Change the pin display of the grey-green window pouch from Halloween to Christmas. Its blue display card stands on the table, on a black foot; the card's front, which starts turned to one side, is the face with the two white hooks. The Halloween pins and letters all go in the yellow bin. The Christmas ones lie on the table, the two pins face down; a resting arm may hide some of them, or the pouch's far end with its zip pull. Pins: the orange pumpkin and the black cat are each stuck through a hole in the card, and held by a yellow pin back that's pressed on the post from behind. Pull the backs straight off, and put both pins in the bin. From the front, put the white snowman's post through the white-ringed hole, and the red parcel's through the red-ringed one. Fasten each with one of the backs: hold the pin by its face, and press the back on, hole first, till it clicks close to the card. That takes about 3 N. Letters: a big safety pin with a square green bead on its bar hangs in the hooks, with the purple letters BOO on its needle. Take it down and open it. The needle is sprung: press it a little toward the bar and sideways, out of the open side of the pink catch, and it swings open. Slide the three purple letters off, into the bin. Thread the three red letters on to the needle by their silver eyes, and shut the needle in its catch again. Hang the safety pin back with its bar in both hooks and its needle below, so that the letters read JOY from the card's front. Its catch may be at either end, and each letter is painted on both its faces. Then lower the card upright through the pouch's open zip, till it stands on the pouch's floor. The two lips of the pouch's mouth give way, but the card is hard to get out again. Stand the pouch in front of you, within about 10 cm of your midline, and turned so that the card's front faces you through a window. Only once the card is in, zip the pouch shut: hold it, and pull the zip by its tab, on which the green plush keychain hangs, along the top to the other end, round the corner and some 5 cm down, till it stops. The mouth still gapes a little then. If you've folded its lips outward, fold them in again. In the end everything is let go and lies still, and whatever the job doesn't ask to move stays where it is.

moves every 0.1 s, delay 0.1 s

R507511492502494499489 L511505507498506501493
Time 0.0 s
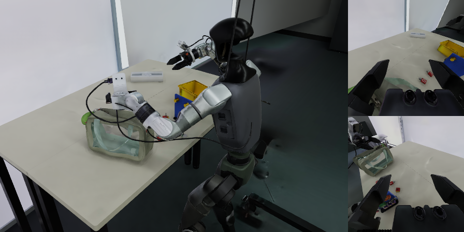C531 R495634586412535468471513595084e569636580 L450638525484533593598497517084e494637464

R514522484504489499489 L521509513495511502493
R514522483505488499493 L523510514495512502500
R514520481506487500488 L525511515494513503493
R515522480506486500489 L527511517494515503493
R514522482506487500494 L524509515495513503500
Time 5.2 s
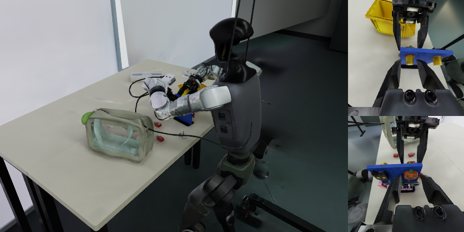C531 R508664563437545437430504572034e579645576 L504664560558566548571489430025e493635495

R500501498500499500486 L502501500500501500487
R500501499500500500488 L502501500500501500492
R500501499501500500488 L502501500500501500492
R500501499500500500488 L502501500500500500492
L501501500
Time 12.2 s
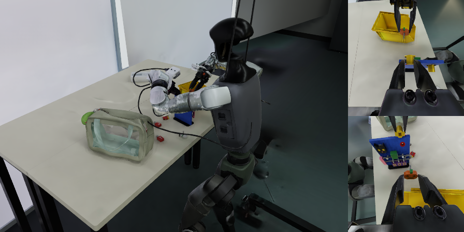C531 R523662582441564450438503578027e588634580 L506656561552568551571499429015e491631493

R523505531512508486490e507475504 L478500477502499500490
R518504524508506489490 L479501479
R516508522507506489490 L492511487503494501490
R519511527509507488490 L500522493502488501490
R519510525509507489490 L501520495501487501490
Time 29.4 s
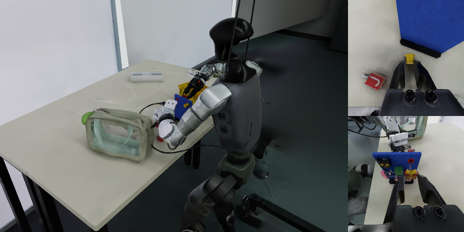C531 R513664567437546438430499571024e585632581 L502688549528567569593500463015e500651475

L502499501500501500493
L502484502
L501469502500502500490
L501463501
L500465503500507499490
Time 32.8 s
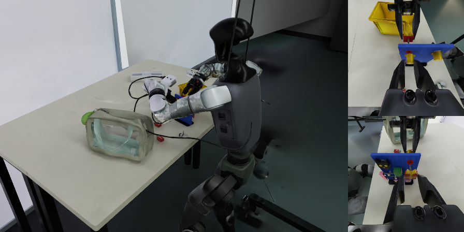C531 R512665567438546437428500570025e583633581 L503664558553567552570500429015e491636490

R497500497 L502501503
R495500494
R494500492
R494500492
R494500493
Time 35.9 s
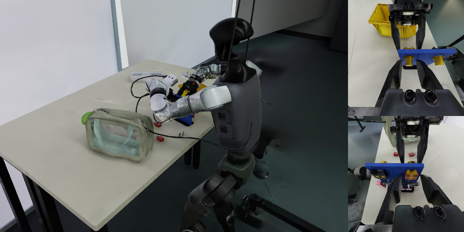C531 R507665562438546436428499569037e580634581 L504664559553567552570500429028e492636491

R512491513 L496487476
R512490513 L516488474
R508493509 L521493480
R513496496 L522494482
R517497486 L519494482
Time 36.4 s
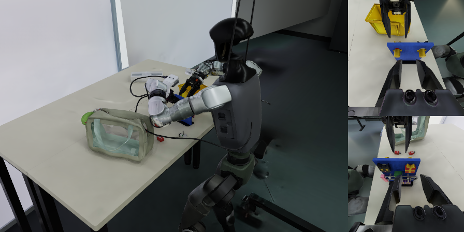C531 R512662566439547437428499569037e583631581 L506660550553567552570500429028e490635482

R519496481499501501500 L519495480
R510495485 L513496488
R508495488499500503505 L506498495
R508496490499501502505
R509497490 L498501499
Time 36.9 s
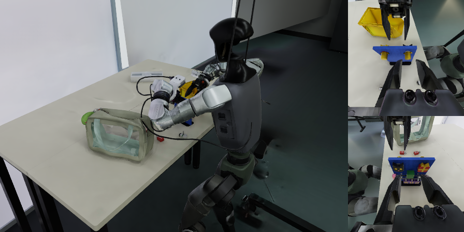C531 R518662561438546437429499570040e590628581 L512658545553567552570500428028e490636478

R507497491 L498501499
R506497492 L498501499
R506498493
R506498493
R506499493
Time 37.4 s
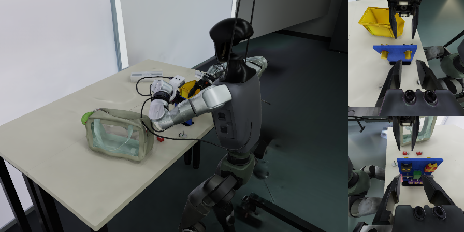C531 R522661557437546437429499570042e594626580 L512659545553567552570500429028e490636477

R505499495
R503499497
hold
hold
hold
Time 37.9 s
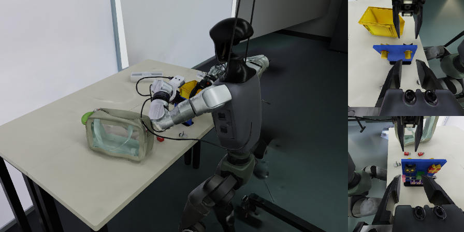C531 R523661556437546437429498570042e595625579 L512659545553567553570500429028e491636477

hold
hold
hold
hold
R493505493497500498500 L503504503497499497500
R486510486495500496500 L506509507493499493500
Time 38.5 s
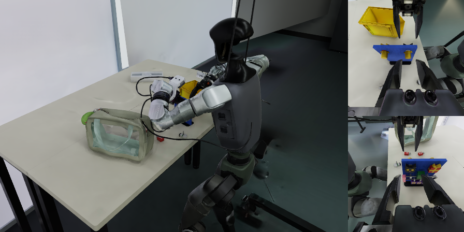C531 R523661555437545437429499571042e595625579 L512659545553566553570500429028e491636478

R487511486495500495500 L508513509490499491500
R494513491498500495500 L509514509489500490500
R498509496 L508512507492500494500
R499505498 L507510505496500497500
R500503500502500499472 L505505502
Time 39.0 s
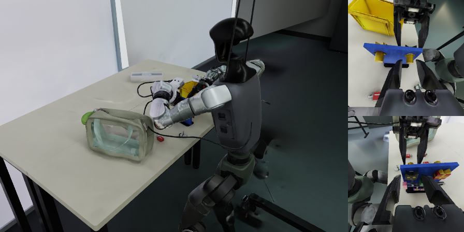C531 R519663551438544435429506570042e591630580 L514663548559566546571484431028e491637484

R500502500501500500472 L503502502
R500502499501500500483 L502501501
R500502499501499500490 L502501500
R500502499501499500490 L502501500
R500502500500500499490 L503501500
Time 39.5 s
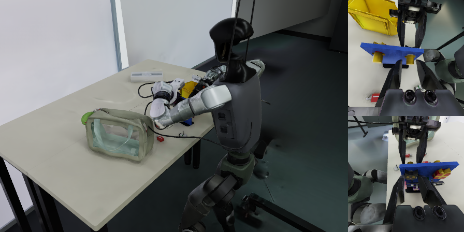C531 R518664551438544435429505571025e591630580 L515664549560566546571484431028e491638484

L502500500499501500478
L501500500499501500478
L501500500500500500489
L501500500500500500492
L501499500500500500492
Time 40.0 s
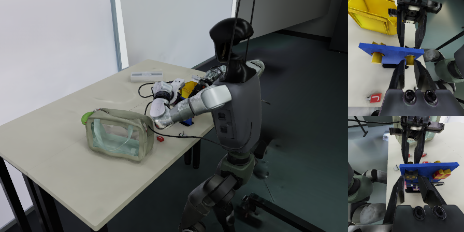C531 R518664551438544435429505570025e591630580 L515665549560566545571484431016e491638484

L501500500500500500492
hold
hold
L497500497
L495500494
L490500490
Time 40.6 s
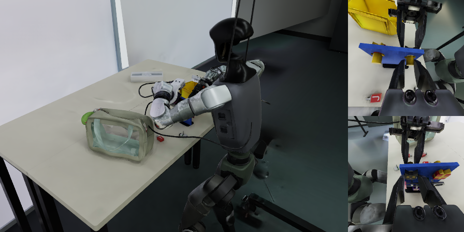C531 R518664551438544435429505570025e591630580 L515665548559566546571484431015e491638484

L485500486
L488499489
L492497495
L496487500504500503490
L497479501507499507490
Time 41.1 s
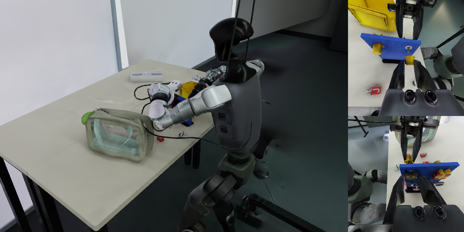C531 R518664551438544435429505570025e591630580 L512664544560566545570484430015e491637480

L499472502510499510490
L500470502511499510490
L504479507507499506490
L507489510503499503490
L511498514
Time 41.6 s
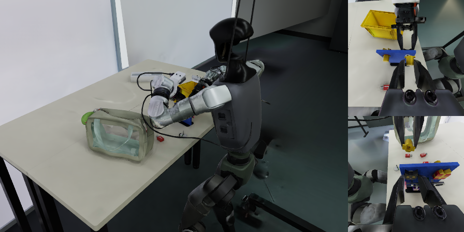C531 R518664551438544435429505570025e591630580 L513654546553567552571499429015e490634480

L510501513
L509503511
L506503508
L502505505
L499507502
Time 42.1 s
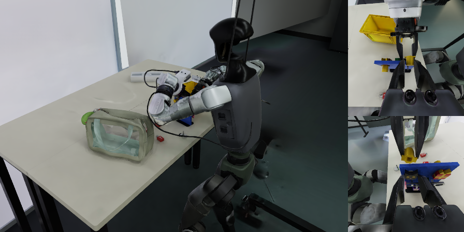C531 R518664551438544435429505570025e591630580 L518655550553567552571500429015e490635485

L498508501
L498507501
L496507501
L496507500499499500490
L496506500
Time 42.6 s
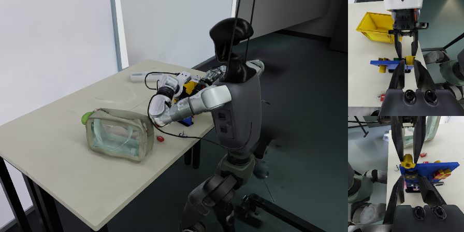C531 R518664551438544435429505570025e591630580 L518657550553567552570499429015e491636485

L496504500
L496503500
L496504500
L496504500
L497503500
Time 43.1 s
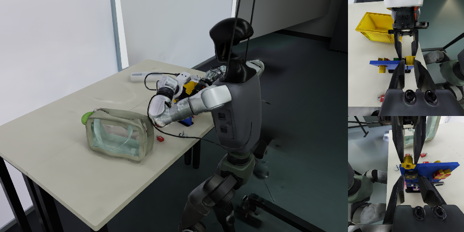C531 R518664551438544435429505570025e591630580 L518657550554566552570499429016e491636485

L497503500
L497503500
R501500501 L497503500
R501499501 L497503500
R503499503 L497503500
R505499505 L497503500
R508499508 L497503500
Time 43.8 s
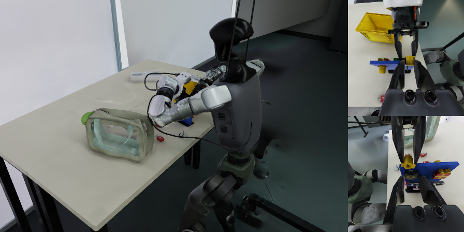C531 R519664551438544435429505571025e591630580 L519657550554566552570499428016e491636485

R509499509 L498503500
R508499508 L498503499
R505499505 L498503499
R505499505 L497502500
R506499506 L497503500
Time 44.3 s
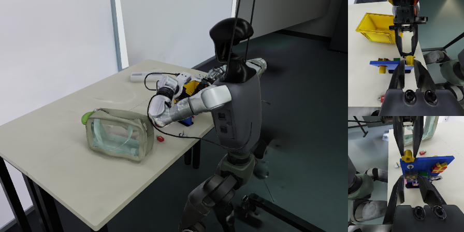C531 R521664554438545435430505571025e593628580 L519657551554566552570499428016e491636485

R507499507 L497503500
R504496505 L498503500
R500493503500499504490 L498502500
R499493501500499504490 L498503499
R498493500500499504490 L498503499
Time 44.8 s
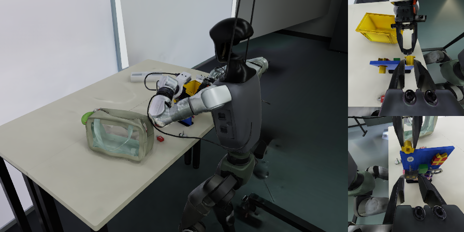C531 R524666556439547436431507572025e595627579 L519657551554566552570499428016e491636485

R498493500500499504490 L497503500
R498493500500499503490 L497503500
R498493500500499503490 L497503500
R498495500 L498503499
R498496499 L498503499
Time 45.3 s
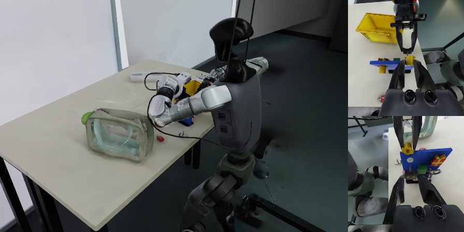C531 R524665556438545436430506571025e595627579 L519657551554566552570499428016e491636485

R499498500 L498502500
L497503500
L497503500
L497503500
L498503500
R505498514503501497490 L498499500
R510496528505503495490 L499496499
R511496533506503494490 L499495500500499500490
